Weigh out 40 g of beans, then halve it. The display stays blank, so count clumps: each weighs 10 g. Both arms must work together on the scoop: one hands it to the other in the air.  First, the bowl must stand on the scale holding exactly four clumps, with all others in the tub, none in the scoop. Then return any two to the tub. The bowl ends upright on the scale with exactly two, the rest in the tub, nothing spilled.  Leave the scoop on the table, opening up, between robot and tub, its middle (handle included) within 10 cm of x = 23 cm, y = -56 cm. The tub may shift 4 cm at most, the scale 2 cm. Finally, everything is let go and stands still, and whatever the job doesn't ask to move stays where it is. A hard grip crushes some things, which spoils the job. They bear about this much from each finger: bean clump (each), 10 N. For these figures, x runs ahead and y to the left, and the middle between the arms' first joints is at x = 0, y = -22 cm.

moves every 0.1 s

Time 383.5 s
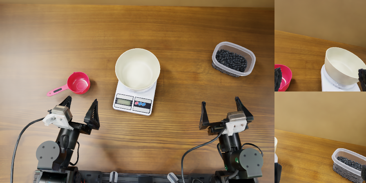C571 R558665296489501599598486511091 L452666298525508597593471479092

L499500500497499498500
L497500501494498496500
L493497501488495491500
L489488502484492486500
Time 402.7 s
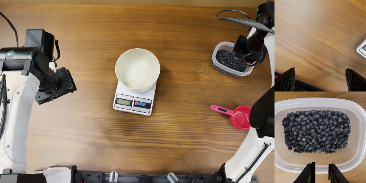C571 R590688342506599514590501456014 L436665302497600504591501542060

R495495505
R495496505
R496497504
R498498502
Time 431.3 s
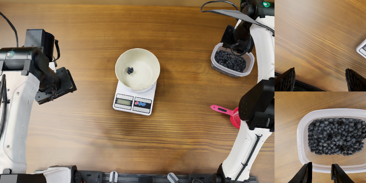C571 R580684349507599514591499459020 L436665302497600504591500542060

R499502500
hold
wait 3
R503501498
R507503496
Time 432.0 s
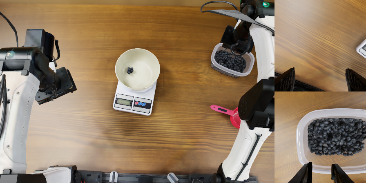C571 R580685349507599514591499458020 L436665302497600504591500542060

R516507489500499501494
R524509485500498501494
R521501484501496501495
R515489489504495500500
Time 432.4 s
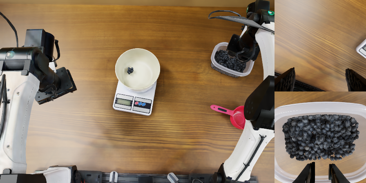C571 R588693345507599508590497456014 L436665302497600504591500542060

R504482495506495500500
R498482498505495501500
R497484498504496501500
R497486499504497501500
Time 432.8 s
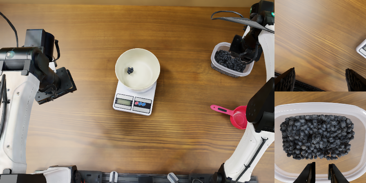C571 R589692344507599510591498458013 L436665302497600504591500542060

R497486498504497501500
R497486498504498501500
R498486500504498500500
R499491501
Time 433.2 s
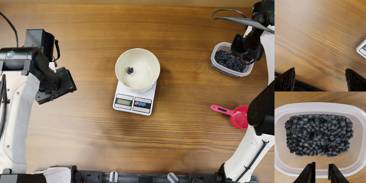C571 R588689344507599514591499460013 L436665302497600504591500542060

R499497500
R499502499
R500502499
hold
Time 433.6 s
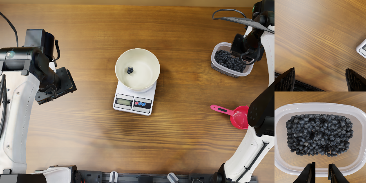C571 R588688344507599514592499460013 L436665302497600504591500542060

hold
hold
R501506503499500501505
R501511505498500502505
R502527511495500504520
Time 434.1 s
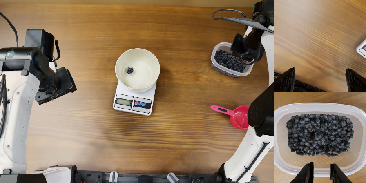C571 R588688345506599515592500460022 L436665302497600504591500542060

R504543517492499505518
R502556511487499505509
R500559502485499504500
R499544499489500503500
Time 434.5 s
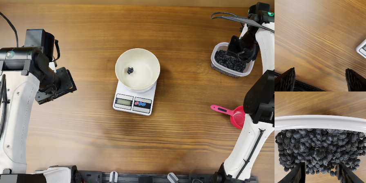C571 R589701348502600505592501461035 L436665302497600504591500542060

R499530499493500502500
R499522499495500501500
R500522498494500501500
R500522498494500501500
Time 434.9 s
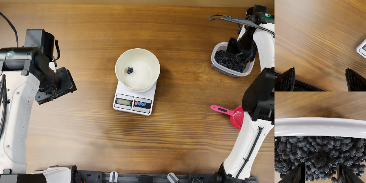C571 R589705348501600503592500461035 L436665302497600504591500542060

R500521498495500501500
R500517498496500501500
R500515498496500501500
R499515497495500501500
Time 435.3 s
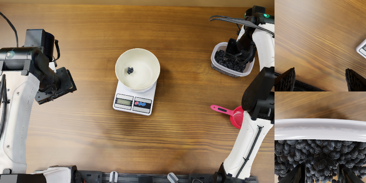C571 R589706348501600502592500461035 L436665302497600504591500542060

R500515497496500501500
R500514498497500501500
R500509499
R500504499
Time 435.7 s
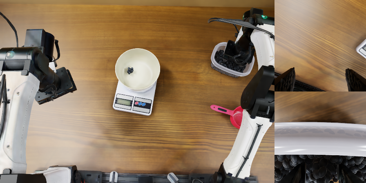C571 R589709347500600499592500461035 L436665302497600504591500542060

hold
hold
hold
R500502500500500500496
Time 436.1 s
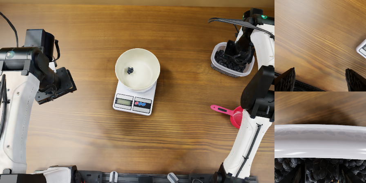C571 R589709347500600499592500461034 L436665302497600504591500542060

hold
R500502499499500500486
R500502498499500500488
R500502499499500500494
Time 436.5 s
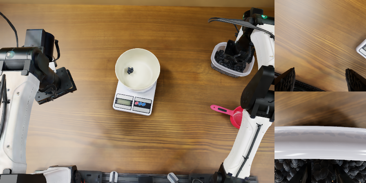C571 R589709347500600499592500461022 L436665302497600504591500542060

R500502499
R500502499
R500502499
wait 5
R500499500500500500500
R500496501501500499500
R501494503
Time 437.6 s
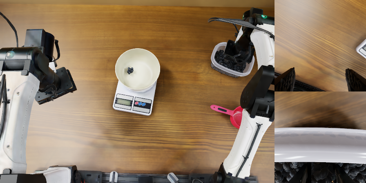C571 R589709347499600499592500461022 L436665302497600504591500542060

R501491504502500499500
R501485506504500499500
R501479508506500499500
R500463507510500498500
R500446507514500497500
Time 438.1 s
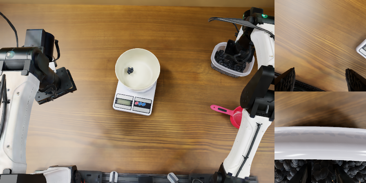C571 R589708347499600498592500461022 L436665302497600504591500542060

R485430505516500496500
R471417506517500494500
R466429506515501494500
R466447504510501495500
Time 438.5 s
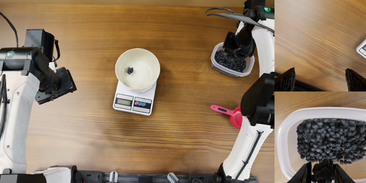C571 R582693348502600508593501463022 L436665302497600504591500542060

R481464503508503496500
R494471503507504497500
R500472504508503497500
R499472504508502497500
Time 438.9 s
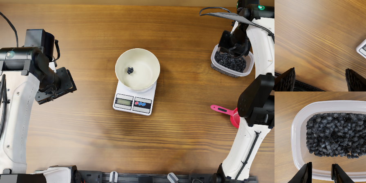C571 R579692348503600508592500462021 L436665302497600504591500542060

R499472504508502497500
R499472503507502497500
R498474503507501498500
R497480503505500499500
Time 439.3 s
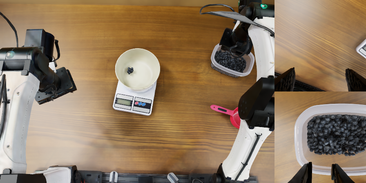C571 R579687349506599512592500460021 L436665302497600504591500542060

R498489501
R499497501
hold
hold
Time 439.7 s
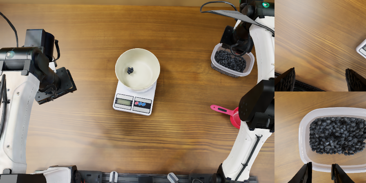C571 R579684349506599514592500460021 L436665302497600504591500542060

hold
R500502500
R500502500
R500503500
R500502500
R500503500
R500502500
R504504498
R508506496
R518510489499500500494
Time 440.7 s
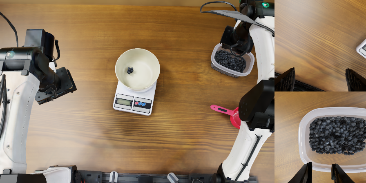C571 R579685349506599514592500461019 L436665302497600504591500542060

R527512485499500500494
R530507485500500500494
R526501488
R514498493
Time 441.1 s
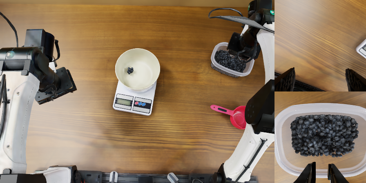C571 R586689345507599513591499459013 L436665302497600504591500542060

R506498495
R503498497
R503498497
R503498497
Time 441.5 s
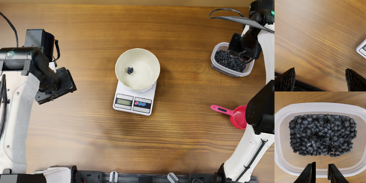C571 R587689345507599513592499461013 L436665302497600504591500542060

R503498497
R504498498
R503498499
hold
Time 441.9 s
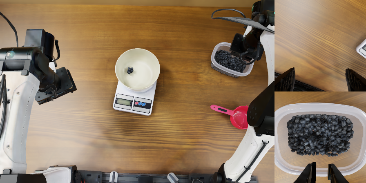C571 R588688344507599514592499461013 L436665302497600504591500542060

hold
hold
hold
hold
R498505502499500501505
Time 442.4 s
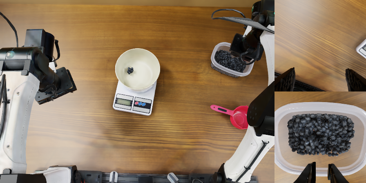C571 R588688344506599514592500461013 L436665302497600504591500542060

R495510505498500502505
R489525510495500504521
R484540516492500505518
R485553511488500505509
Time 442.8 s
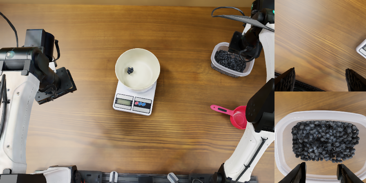C571 R587692348504599513592502461034 L436665302497600504591500542060

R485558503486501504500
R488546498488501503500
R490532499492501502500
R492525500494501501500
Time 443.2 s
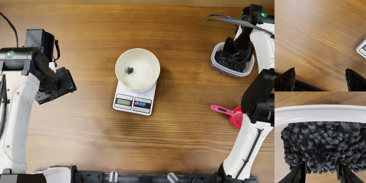C571 R585702347501600504592501461034 L436665302497600504591500542060

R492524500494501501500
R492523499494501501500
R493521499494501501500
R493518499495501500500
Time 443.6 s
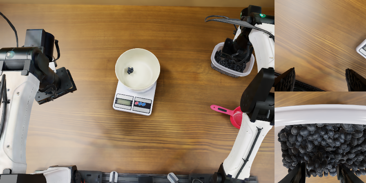C571 R585704347500600503592501461034 L436665302497600504591500542060

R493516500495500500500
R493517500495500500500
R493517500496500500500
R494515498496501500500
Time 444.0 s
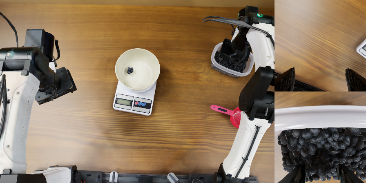C571 R584707347500600500592500461034 L436665302497600504591500542060

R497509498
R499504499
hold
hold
